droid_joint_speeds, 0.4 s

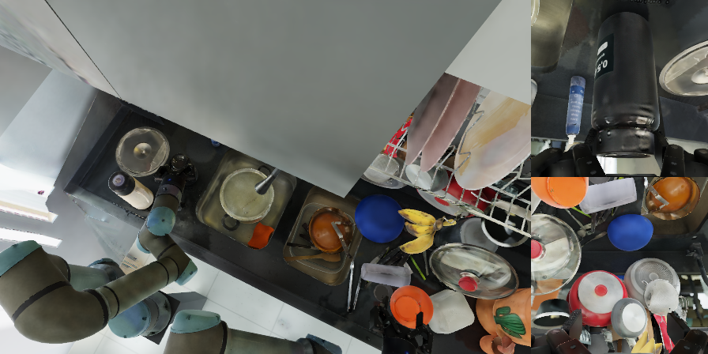R joints 11 -150 128 -85 -35 -69, 371 -369 403, 83 1 -55, 0 100 1, 87. L joints 69 -88 147 -193 -54 -31, 512 428 174, 73 37 -57, -45 89 0, 57. Camera 261 -32 1358, 27 13 -95, 43 -90 0

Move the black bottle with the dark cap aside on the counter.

[0.00, 0.00, 0.00, 0.00, 0.00, 0.00, 0.00, 0.37, 0.50, -0.61, 0.02, -0.15, 0.17, 0.80]
